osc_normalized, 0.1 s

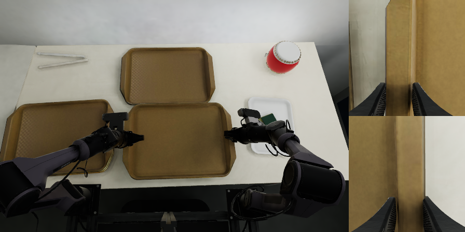R 246 -251 85, 21 42 -88, 6 -91 -42, 25. L 219 160 88, 29 -8 -95, 7 -99 10, 27. Camera -12 -13 942, 36 -1 -93, 3 -100 2

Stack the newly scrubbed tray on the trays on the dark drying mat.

[0.003, 0.053, 0.053, -0.012, -0.020, 0.004, 1.00, -0.003, 0.045, 0.043, 0.000, 0.000, 0.000, 1.00]
